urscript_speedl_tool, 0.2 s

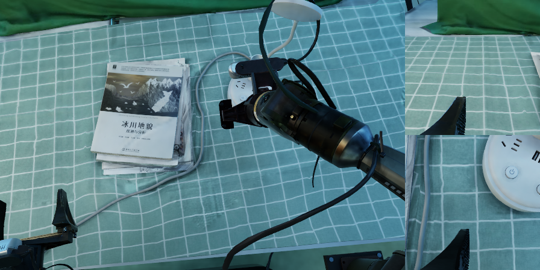R 106 558 257, -3 91 42, 99 -2 12, 98. L -304 532 64, -18 20 96, 98 2 18, 100. Camera 680, 0 94 34, 100 0 0

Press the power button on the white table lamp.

speedl(in_tool([0.002, 0.000, 0.003, 0.00, 0.00, 0.00]), a=5) # right
rq_move(0) # right
speedl(in_tool([0.000, 0.000, 0.000, 0.00, 0.00, 0.00]), a=5) # left
rq_move(0) # left
